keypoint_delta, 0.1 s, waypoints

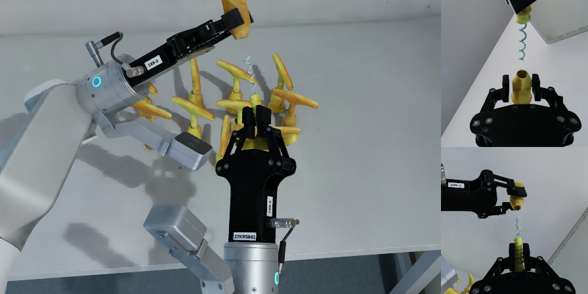R 44 519 355, 5 -35 94, 75 -60 -26, 10. L 19 456 438, 83 -54 13, 32 66 68, 29. Camera 870, 1 85 52, 100 -1 0

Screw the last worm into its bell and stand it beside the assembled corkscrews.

R500497502505493496491506502 L500500500490481481509519520
